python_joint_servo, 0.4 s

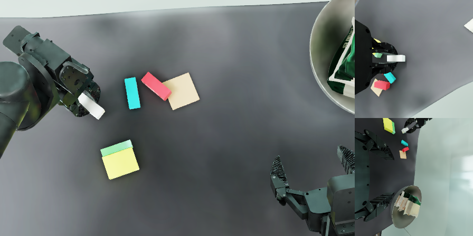R joints 59 -13 -4 -144 -9 25 -2, 268 -235 210, 81 9 -58, 13 -99 2, 105. L joints -32 27 -43 -66 135 20 77, 412 185 51, -13 -13 -98, 76 -65 -1, 23. Camera 153 6 1215, 18 -1 -98, -5 -100 0
right.servo_j([1.032, -0.230, -0.063, -2.518, -0.160, 0.437, -0.031])
right.gripper.move(0.105)
left.servo_j([-0.562, 0.479, -0.755, -1.143, 2.348, 0.347, 1.346])
left.gripper.move(0.023)

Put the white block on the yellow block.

left.servo_j([-0.336, 0.547, -0.703, -1.553, 2.347, -0.052, 1.416])
left.gripper.move(0.013)
